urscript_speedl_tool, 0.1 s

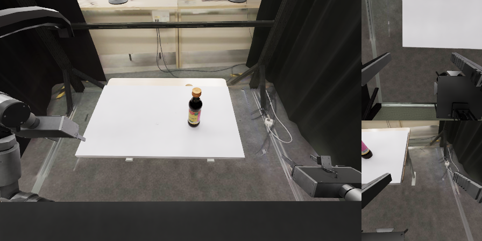R 403 542 259, 0 61 79, 100 1 -1, 92. L -411 542 334, -2 96 29, 100 2 2, 92. Base. Camera 738, 0 79 61, 100 0 0

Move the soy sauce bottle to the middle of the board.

speedl(in_tool([0.000, 0.000, 0.000, 0.00, 0.00, 0.00]), a=5) # right
rq_move(0) # right
speedl(in_tool([0.000, 0.000, 0.000, 0.00, 0.00, 0.00]), a=5) # left
rq_move(0) # left
set_base([0.049, 0.011, 0.00])
